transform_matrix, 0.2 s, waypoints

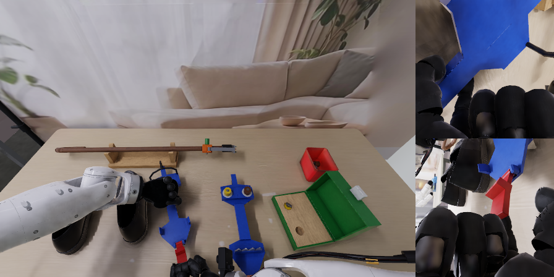R 251 57 57, 66 26 -70, 35 -94 -1, 39, tips -19 -125 203, 1 -176 207, -4 -124 119, -5 -129 104, 21 -117 96. L 436 129 28, 1 0 -100, 37 -93 1, 27, tips -16 138 204, 4 168 192, -4 128 108, 4 136 94, 15 128 80. Camera 161 -10 622, 70 1 -72, 0 -100 -1
right matrix: 0.662 0.350 0.663 0.251 0.239 -0.937 0.255 0.057 0.710 -0.011 -0.704 0.057; gripper: 0.039; thumb: -0.019 -0.125 0.203; index: 0.001 -0.176 0.207; middle: -0.004 -0.124 0.119; ring: -0.005 -0.129 0.104; little: 0.021 -0.117 0.096
left matrix: 0.928 0.372 0.013 0.436 0.372 -0.928 -0.002 0.129 0.011 0.007 -1.000 0.028; gripper: 0.027; thumb: -0.016 0.138 0.204; index: 0.004 0.168 0.192; middle: -0.004 0.128 0.108; ring: 0.004 0.136 0.094; little: 0.015 0.128 0.080

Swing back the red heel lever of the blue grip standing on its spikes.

right matrix: 0.690 0.309 0.655 0.258 0.193 -0.950 0.245 0.065 0.698 -0.043 -0.715 0.067; gripper: 0.042; thumb: -0.019 -0.126 0.203; index: 0.002 -0.175 0.207; middle: -0.004 -0.123 0.120
left gripper: 0.000; thumb: -0.017 0.138 0.204
